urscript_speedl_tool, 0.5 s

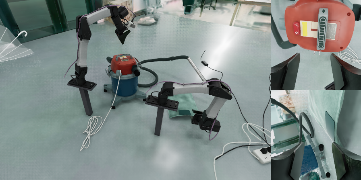R 459 918 853, 15 38 91, -12 92 -37, 54. L -106 465 1217, 36 91 21, 33 9 -94, 60. Camera 1040, 0 62 78, 100 0 0

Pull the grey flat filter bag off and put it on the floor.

speedl(in_tool([0.000, 0.000, 0.000, 0.00, 0.01, 0.00]), a=5) # right
rq_move(94) # right
speedl(in_tool([-0.010, 0.005, 0.023, -0.06, -0.07, 0.00]), a=5) # left
rq_move(80) # left
